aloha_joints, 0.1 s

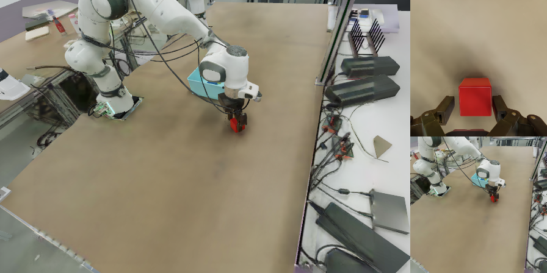R joints 9 38 -5 -101 4 137 -47, 655 52 25, -3 0 -100, 77 -64 -2, 64. Camera 886 -596 734, -35 56 -75, 90 41 -11
[0.149, 0.660, -0.080, -1.758, 0.064, 2.398, -0.824, 1.00]

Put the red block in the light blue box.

[0.149, 0.676, -0.080, -1.745, 0.064, 2.421, -0.823, 0.38]
